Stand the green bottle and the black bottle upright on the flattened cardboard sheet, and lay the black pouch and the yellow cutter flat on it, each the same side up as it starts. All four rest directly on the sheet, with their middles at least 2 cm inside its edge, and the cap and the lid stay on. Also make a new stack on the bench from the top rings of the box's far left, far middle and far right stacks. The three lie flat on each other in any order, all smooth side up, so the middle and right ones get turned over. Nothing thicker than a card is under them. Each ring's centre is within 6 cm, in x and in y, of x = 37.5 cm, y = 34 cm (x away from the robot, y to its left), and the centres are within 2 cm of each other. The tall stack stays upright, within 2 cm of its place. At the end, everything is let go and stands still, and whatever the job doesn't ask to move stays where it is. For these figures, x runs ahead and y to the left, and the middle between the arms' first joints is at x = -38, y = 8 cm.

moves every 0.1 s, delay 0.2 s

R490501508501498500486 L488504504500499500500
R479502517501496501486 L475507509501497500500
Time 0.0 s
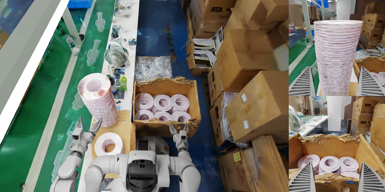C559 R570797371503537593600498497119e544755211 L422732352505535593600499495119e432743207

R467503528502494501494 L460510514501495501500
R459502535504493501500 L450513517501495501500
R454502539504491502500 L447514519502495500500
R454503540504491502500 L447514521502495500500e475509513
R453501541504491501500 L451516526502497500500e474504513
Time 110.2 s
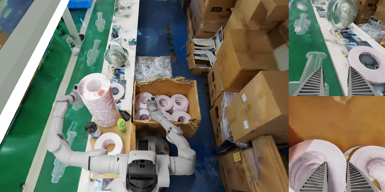C559 R525873466503568573600503493048e553780331 L386805453532562572593493465064e377731310

R518482489497497498490
R523487486495496496490
R522490487495496496490
R519491490496496497490
R515479492496494498490
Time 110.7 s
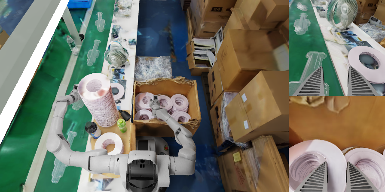C559 R532865461502572570600501497048e569781329 L386805453532562572593493465064e377731310

R514465493496493499490
R512451496497493500490
R510446497497492501490e521486508
R508444499497492501490e515484510
R502449494496492501490
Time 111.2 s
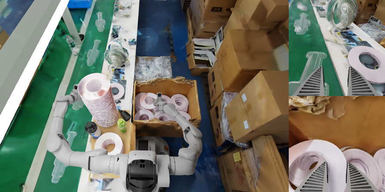C559 R537849456495577564600501508048e582776331 L386805453532562572593493465064e377731310

R501446497497493501490
R502442502499493502490
R494445503499493502490
R486446503499494502490
R475453505501495502490
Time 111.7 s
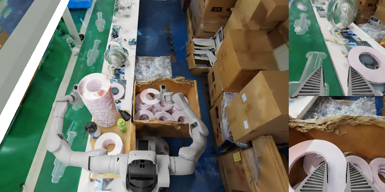C559 R537823453483580557598506521048e588766338 L386805453532562572593493465064e377731310

R466459507502495502490
R455470507502496502490e485483518
R449478508503497502490e482485516
R447482512504500502490
R445489511504500502490
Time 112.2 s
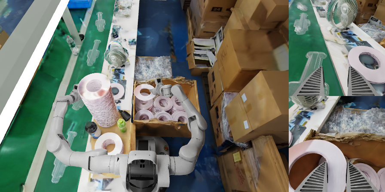C559 R521805455476580555595509530048e582757346 L386805453532562572593493465064e377731310

R441497509505500502490
R443500510505501501490
R442504508504501501490
R443504509505501502490
R442505509505501502490
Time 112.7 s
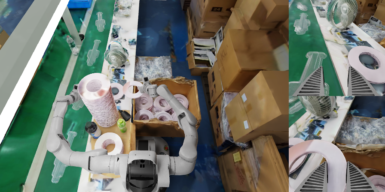C559 R495803460475575561595508529048e567757350 L386805453532562572593493465064e377731310

R442506508504501502490
R441506507504501502490
R442507508505501501490
R446508507505501501490
R450508506504500502490
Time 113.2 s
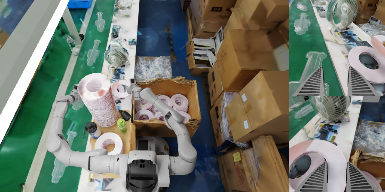C559 R468809465476570567596507527048e546757350 L386805453532562572593493465064e377731310

R464508505503500501490
R476506504
R486508503
R493511502
R497510502
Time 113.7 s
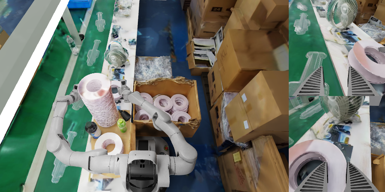C559 R451816467476567570596507527048e528752346 L386805453532562572593493465064e377731310

R498509501
R498505501
R498502501
R498500501501500501519
R498499501502500501519
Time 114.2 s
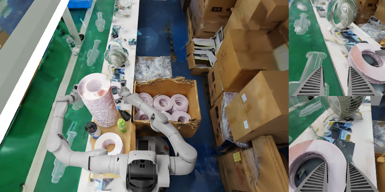C559 R450820468476567570596507527048e524752344 L386805453532562572593493465064e377731310

R500499502501500500513
R502499502
R500498502
R499498501
R499498501
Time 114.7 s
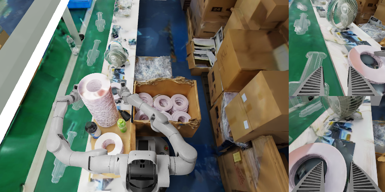C559 R450821468475567570596507527064e525752344 L386805453532562572593493465064e377731310

R499498501
R499498501
R499488501
R499478501
R502472498
R504471495
R506475490
R508480485
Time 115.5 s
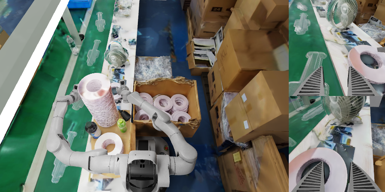C559 R450812467475566571596507527064e528752346 L386805453532562572593493465064e377731310

R507488487
R505493491
R503497495
R502500498
R501501500
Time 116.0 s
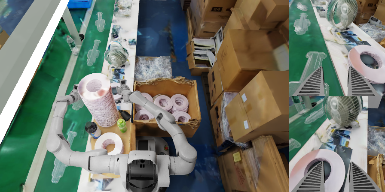C559 R452803461475566571596507527064e535755347 L386805453532562572593493465064e377731310

hold
hold
hold
hold
hold
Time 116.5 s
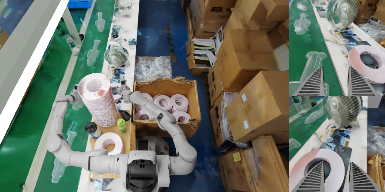C559 R453804461475566571596507527064e536756347 L386805453532562572593493465064e377731310

hold
hold
hold
hold
hold
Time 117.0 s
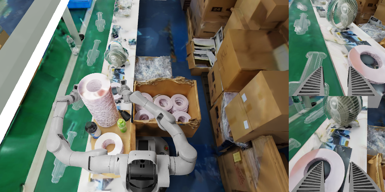C559 R453804461475566571596507527064e536756347 L386805453532562572593493465064e377731310

hold
hold
hold
hold
hold
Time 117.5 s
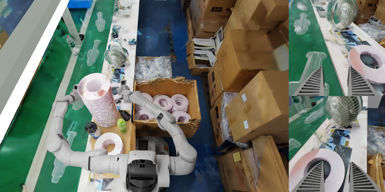C559 R452804461475566571596507527064e536756347 L386805453532562572593493465064e377731310

done
